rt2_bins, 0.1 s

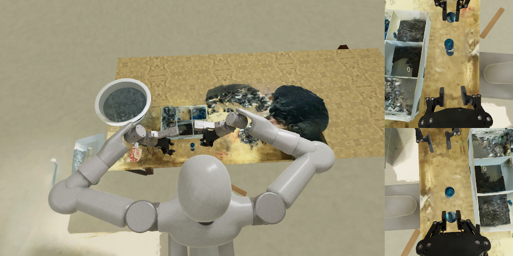R 373 -26 95, 1 56 -83, 100 -1 0, 19. L 358 138 80, 8 -56 -82, -99 -14 0, 33. Camera -95 45 1158, 46 -2 -89, -5 -100 -1

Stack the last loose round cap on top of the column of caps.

0 128 130 128 128 128 128 221 128 129 128 128 128 128 135
